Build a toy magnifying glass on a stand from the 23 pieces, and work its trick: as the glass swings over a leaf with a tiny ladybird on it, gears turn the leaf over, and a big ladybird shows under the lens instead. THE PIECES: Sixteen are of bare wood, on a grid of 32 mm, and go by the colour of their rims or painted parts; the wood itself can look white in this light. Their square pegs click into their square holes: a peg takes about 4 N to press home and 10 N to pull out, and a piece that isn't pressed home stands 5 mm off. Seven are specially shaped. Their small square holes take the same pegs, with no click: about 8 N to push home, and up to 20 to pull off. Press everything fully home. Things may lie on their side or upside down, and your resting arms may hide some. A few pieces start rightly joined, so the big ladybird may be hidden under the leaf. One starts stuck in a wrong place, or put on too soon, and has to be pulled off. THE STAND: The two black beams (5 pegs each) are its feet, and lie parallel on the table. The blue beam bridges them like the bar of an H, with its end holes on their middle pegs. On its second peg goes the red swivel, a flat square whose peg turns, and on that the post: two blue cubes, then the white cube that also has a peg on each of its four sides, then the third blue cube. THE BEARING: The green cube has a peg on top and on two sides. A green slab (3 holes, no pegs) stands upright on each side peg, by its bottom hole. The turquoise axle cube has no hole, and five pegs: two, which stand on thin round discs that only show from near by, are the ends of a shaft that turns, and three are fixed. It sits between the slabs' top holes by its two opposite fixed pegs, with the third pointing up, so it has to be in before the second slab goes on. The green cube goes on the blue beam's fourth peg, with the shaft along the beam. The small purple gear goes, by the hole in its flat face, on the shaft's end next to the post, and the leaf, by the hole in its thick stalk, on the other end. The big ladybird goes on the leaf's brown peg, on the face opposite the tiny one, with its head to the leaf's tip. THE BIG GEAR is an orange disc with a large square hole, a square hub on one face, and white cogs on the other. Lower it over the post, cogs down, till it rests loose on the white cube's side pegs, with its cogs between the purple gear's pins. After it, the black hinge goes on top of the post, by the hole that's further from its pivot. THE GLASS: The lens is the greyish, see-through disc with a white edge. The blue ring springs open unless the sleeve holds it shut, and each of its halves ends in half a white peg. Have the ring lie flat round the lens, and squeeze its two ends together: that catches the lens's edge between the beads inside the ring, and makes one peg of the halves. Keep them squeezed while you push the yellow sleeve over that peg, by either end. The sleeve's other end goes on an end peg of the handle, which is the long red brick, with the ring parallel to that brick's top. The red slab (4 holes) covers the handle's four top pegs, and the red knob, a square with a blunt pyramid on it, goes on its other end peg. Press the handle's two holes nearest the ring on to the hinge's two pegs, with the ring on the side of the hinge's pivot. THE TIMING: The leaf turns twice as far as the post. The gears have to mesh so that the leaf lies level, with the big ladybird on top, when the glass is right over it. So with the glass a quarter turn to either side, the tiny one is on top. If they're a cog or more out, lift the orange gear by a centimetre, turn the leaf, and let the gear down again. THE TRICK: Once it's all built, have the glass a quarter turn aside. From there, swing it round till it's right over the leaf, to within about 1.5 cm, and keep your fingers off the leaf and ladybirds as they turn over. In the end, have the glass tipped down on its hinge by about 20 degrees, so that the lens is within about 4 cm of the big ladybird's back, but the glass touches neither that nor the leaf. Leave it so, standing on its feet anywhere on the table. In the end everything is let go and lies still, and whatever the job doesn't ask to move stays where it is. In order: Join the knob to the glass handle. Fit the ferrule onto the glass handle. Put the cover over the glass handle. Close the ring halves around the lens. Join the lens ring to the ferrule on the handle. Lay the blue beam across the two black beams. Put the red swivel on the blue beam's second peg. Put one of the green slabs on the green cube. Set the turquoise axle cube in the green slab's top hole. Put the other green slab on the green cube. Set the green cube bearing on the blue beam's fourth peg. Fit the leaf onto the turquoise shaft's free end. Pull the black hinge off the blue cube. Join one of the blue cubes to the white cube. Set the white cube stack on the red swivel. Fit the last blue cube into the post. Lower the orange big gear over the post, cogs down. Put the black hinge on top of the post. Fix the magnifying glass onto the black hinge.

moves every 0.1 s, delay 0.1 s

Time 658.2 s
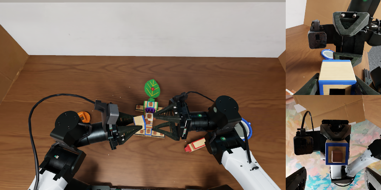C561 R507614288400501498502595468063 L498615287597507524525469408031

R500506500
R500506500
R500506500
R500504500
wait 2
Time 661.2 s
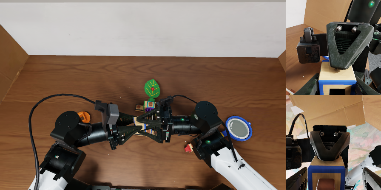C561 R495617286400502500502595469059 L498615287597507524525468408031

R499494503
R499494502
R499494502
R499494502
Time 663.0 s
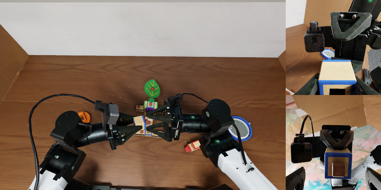C561 R502615288400501503500595469066 L498615287597507524525468408031

R511509495499497499500
R512510496499497499500
R509509495
R506508495
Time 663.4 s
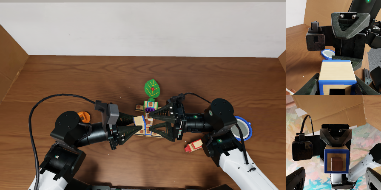C561 R504615288400501502500595468066 L498615287597507524525468408031

R504508495
R504508496
R504508497
R504508497
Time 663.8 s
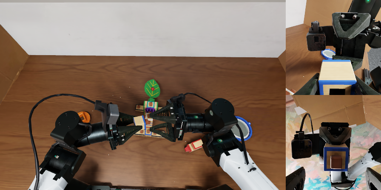C561 R505615288400501500501595468066 L498615287597507524525468408031

R504508497
R504508497
R504508497
R503506497
R502503498
R501501498
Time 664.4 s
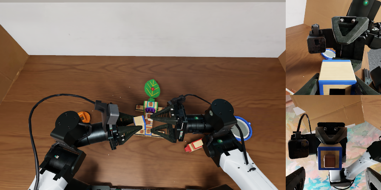C561 R505617287400501500501594467066 L498615287597507524525468408031

hold
hold
R501500499 L500500502504500501490
R501499499 L500501504508500502490
L499496509515500504490
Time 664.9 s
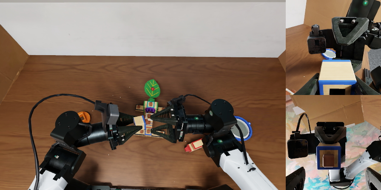C561 R505617287400502499502595467066 L497615287597507524525469408031

L499492513522499505490
L498490517528499506490
L498488518532500507490
L498489519534500508490
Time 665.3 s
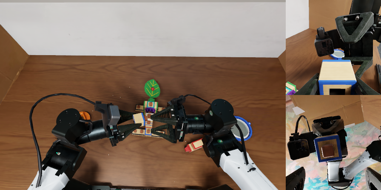C561 R506617287400502499502594467066 L497617291596507526527488404031

L499487519535500508490
L499484519537500508490
L499484519536500508490
L499484520536500508490
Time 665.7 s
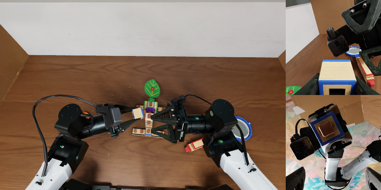C561 R506617287400502500502595467066 L496618296595506529527520406031

L499484520536500508490
L499485520536500508490
L499485520536500508490
L499486520535500508490
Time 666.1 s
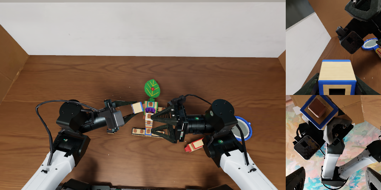C561 R506617287400502500502595467066 L495617302595503531525552418031

L498486520535500509490
L498487520535500509490
L499486520536500509490
L499487521535500508490
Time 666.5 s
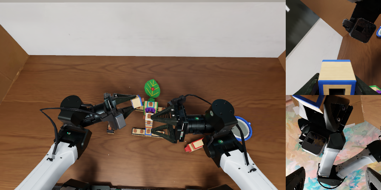C561 R506617287400502500502595467066 L494617307595501532520577440031

L499488521534500508490
R498496510498500499500 L498489521534499508490
R495491520495500497500 L499489521534499509490
R494485529494499495500 L499489521534499509490
